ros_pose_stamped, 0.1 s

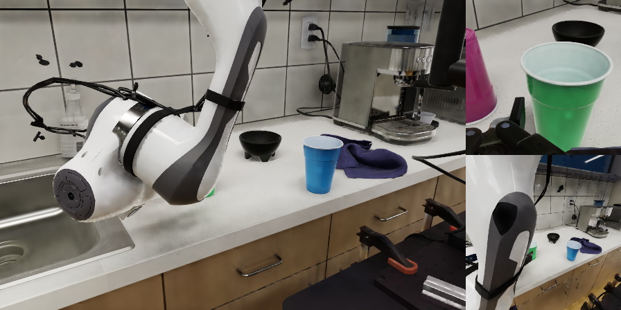R 522 257 104, 60 -77 -22, -78 -62 3, 87. Camera -131 572 385, 79 -50 -35, -54 -84 0
pose: {position: {x: 0.5224, y: 0.2575, z: 0.1036}, orientation: {x: 0.707, y: -0.332, z: 0.558, w: 0.281}}
gripper: {position: 0.0868}

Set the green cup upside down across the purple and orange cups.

pose: {position: {x: 0.5484, y: 0.2322, z: 0.0651}, orientation: {x: 0.706, y: -0.338, z: 0.561, w: 0.271}}
